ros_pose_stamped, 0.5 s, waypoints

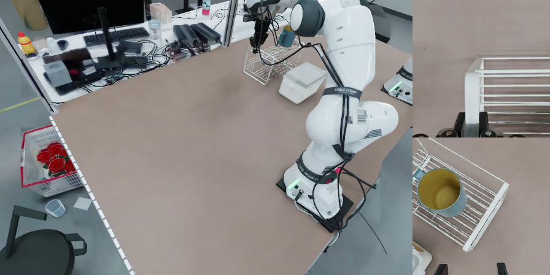R 524 -193 373, 25 17 -95, 57 -82 0, 49. L 636 140 161, -1 -1 -100, 1 -100 1, 16. Camera -51 1148 750, 46 -47 -75, -64 -76 8
right_pose: {position: {x: 0.5243, y: -0.1927, z: 0.3728}, orientation: {x: -0.943, y: -0.296, z: -0.144, w: 0.044}}
right_gripper: {position: 0.0487}
left_pose: {position: {x: 0.6363, y: 0.1401, z: 0.1612}, orientation: {x: 1.000, y: 0.006, z: -0.003, w: 0.003}}
left_gripper: {position: 0.0157}

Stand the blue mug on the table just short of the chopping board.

right_pose: {position: {x: 0.5243, y: -0.1928, z: 0.3730}, orientation: {x: -0.943, y: -0.296, z: -0.145, w: 0.044}}
right_gripper: {position: 0.0484}
left_pose: {position: {x: 0.6317, y: 0.1428, z: 0.1946}, orientation: {x: 1.000, y: 0.006, z: -0.003, w: 0.003}}
left_gripper: {position: 0.0399}
